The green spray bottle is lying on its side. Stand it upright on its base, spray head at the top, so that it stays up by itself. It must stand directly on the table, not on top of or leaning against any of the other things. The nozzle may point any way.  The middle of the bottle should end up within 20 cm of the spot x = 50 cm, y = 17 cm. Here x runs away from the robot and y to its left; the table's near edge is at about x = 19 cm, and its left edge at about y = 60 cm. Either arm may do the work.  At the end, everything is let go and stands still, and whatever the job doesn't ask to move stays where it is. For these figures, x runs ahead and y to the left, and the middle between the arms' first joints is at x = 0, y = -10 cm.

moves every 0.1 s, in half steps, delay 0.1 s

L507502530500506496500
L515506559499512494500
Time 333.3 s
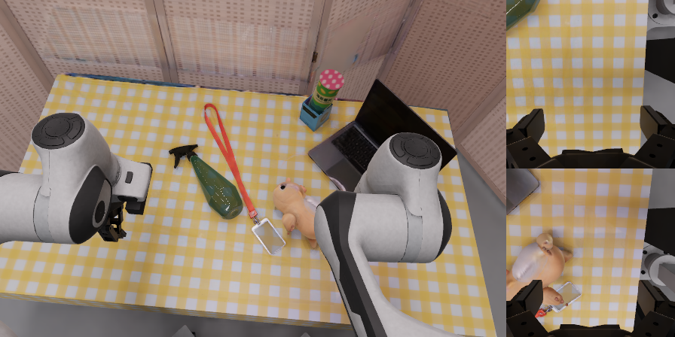C563 R556702316499600497497497400085e554615200 L434699323500600500494500400085e428616204

L525520605498526486500
L536538642492536477500
L544562665487542473500
L545582676483542473500
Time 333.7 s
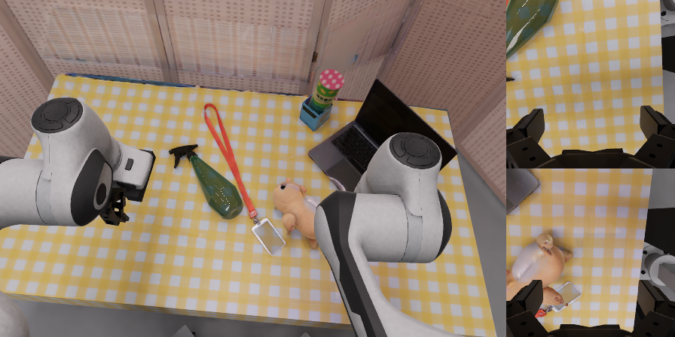C563 R556702316499600497497497400085e554615200 L436699334506600503481504402085e427613215

L546596677482542475500
L547604675483542477500
L546606668484542476500
L545608662484542476500
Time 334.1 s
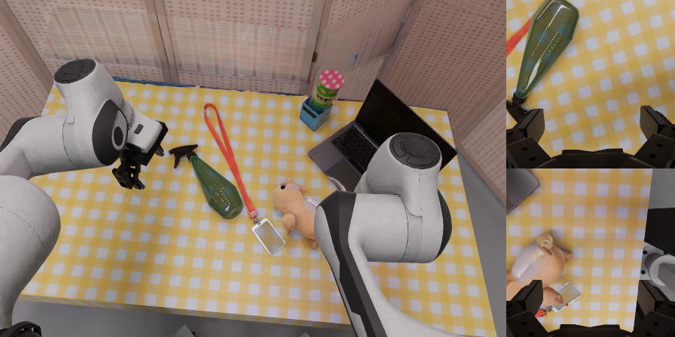C563 R556702316499600497497497400085e554615200 L442711356517598493461501408085e428609247

L543612654483544477500
L542616646481546478500
L544622636477550475500
L544628632477552473500
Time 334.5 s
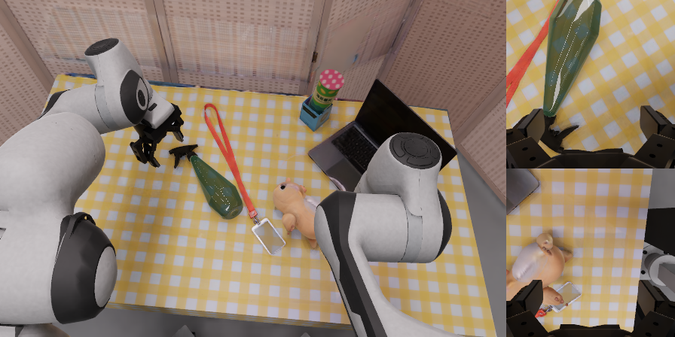C563 R556702316499600497497497400085e554615200 L448727376524595482441499419085e433618277

L539620607475550474500
L536608587476546476500
L532586558482534480500
L526566536489522485500
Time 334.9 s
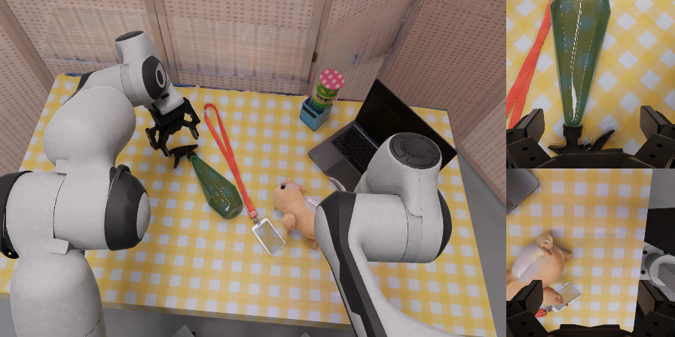C563 R556702316499600497497497400085e554615200 L452742388526590466424497435085e435634300

L518536520493512490500
L511512510497506493500
L506496504497502495500
L504492503
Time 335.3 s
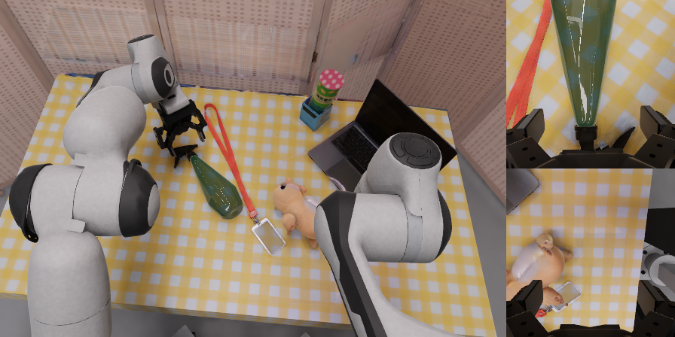C563 R556702316499600497497497400085e554615200 L455751393526588460419498442085e435645308

L502496499
L503498496
L504500498
L504502500
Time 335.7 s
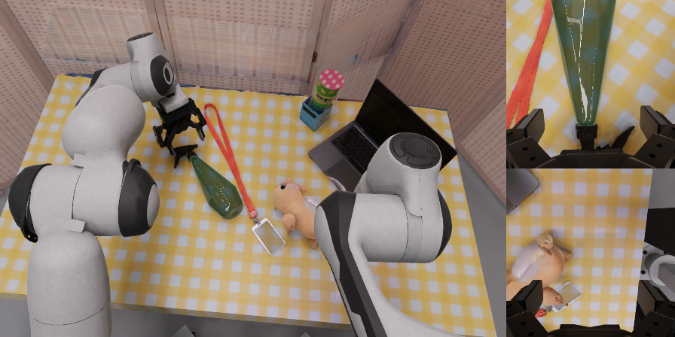C563 R556702316499600497497497400085e554615200 L455750393527587460418498442085e435645308

L505502502
L505504502
L504504503
L501504502
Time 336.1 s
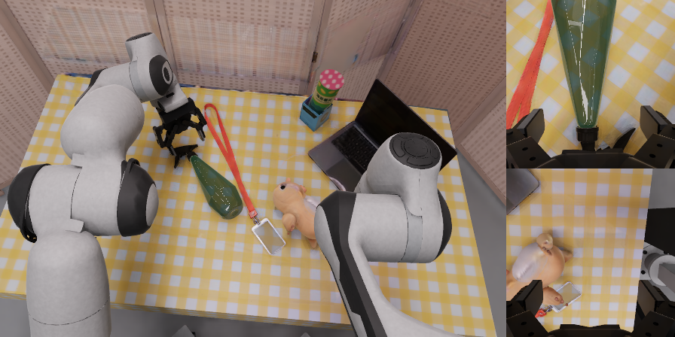C563 R556702316499600497497497400085e554615200 L455750393528587459418499442085e435645308

hold
hold
hold
hold
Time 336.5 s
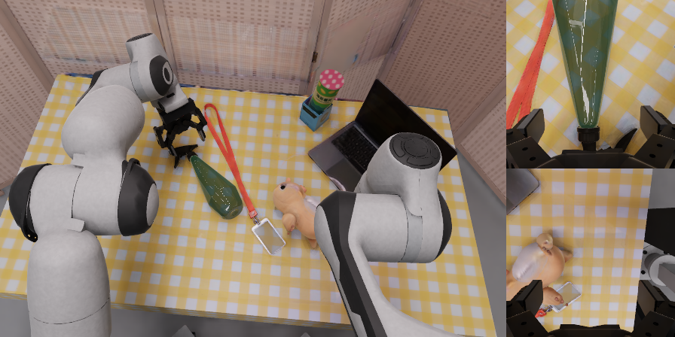C563 R556702316499600497497497400085e554615200 L455750393528587459418499442085e435646309

hold
L513504485
L528510469
L544530448
L556548432
L557566425
L551574421
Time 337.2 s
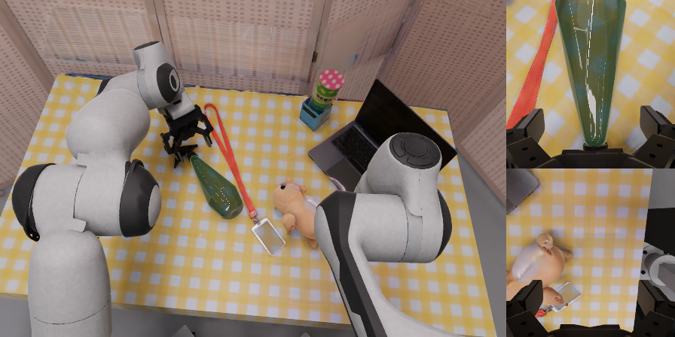C563 R556702316499600497497497400085e554615200 L461756389529586458418500443085e436646309

L539568427
L526560437
L516542450
L509530463
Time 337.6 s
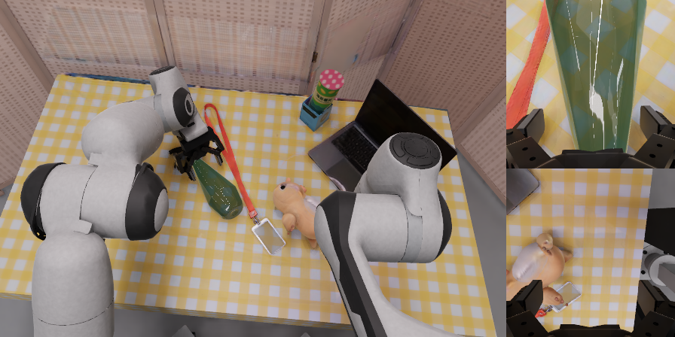C563 R556702316499600497497497400085e554615200 L468768380529586457418499443085e439645308

L506514475
L503504483
L502498486
L501496488
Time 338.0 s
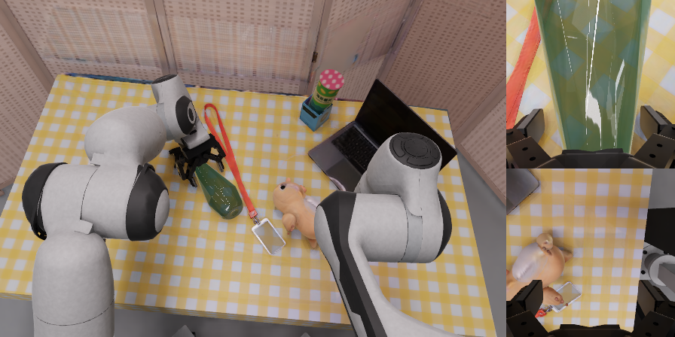C563 R556702316499600497497497400085e554615200 L469771378529586457418499442085e440645308

L501496488
L502494486
L500492487
L499492489
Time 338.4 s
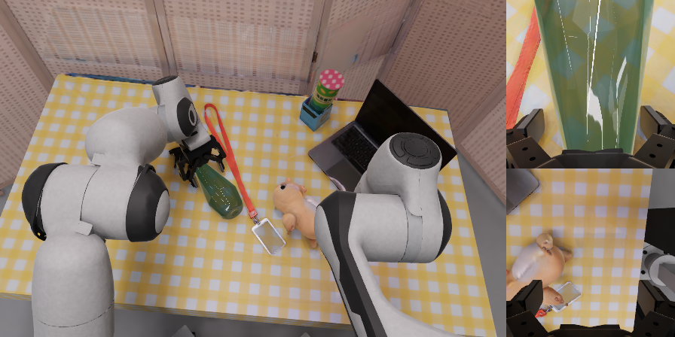C563 R556702316499600497497497400085e554615200 L469771378528587459418499442085e440644307

L497494495
L495498498
L496502502
L497506504
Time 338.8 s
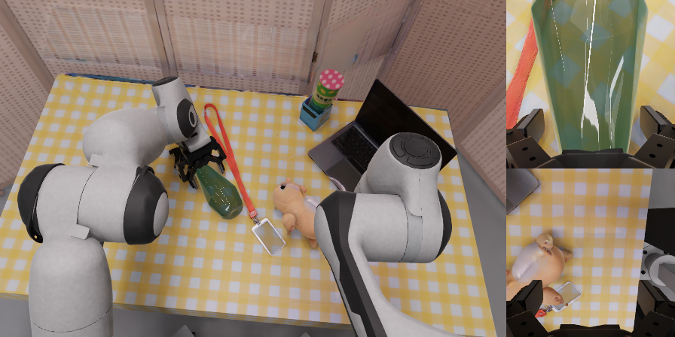C563 R556702316499600497497497400085e554615200 L469770376528587459418499442085e440642306

L500506504
L502506504
L502506504
L502506504
L502506504
L500506504
L500506504
L500504504500500500460
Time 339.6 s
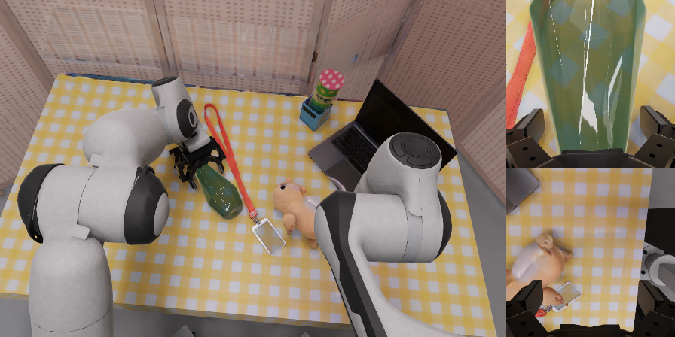C563 R556702316499600497497497400085e554615200 L469770376528587459418499442085e440642306

L500504504500500500460
L500502504500500500460
L503500505500500500460
L502502504500500500460
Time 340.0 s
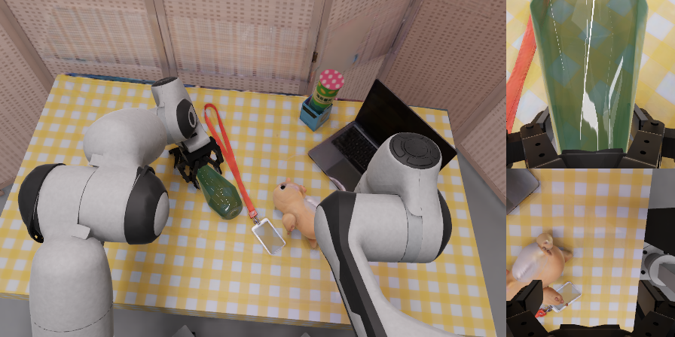C563 R556702316499600497497497400085e554615200 L469770376528587459418499442062e440642306

L501502502500500500460
L501502502500500500460
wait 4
L500468500
L500434500
L495398498514492511490
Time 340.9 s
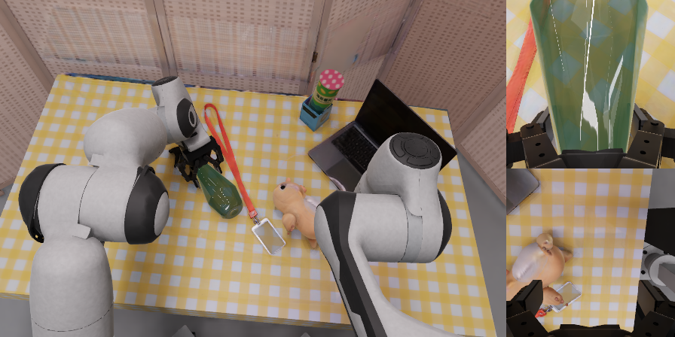C563 R556702316499600497497497400085e554615200 L469770377528587460418500442062e440642305

L488366493526484523490
L475358481542476538490
L462362462552474549490
L450378444554472554490
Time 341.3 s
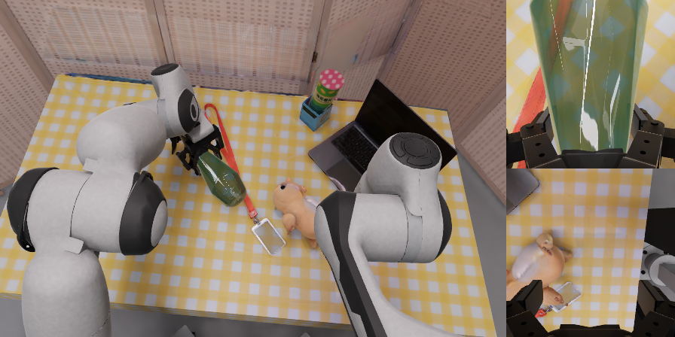C563 R556702316499600497497497400085e554615200 L469757383522594475423501436062e442634298

L440394433553470557490
L430410431551470558490
L423420435551470558490
L418428437549470557490
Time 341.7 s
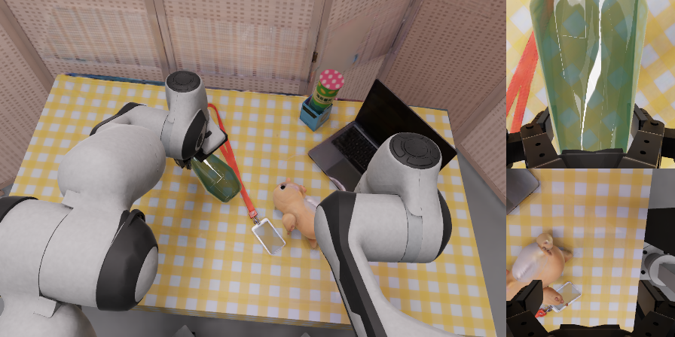C563 R556702316499600497497497400085e554615200 L463744381497600500433498426062e444620281

L417434440549470557490
L413440441545470558490
L409446443543470559490
L405452443539470564490
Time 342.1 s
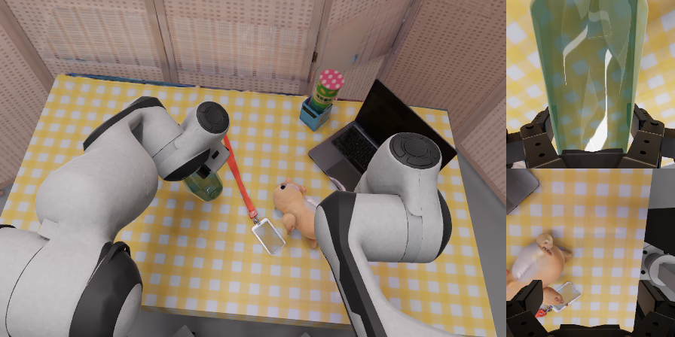C563 R556702316499600497497497400085e554615200 L449735376460589522447498415062e442614270

L403456448538472566490
L407464453537472569490
L412472459535472570490
L431486471531476565490
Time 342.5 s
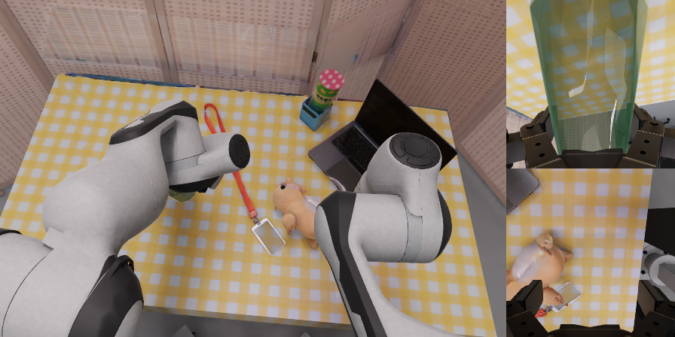C563 R556702316499600497497497400085e554615200 L437731371433569527461497408062e443613267

L448498483526480561490
L464508495520488548490
L474512506515494537490
L484504512514498525490
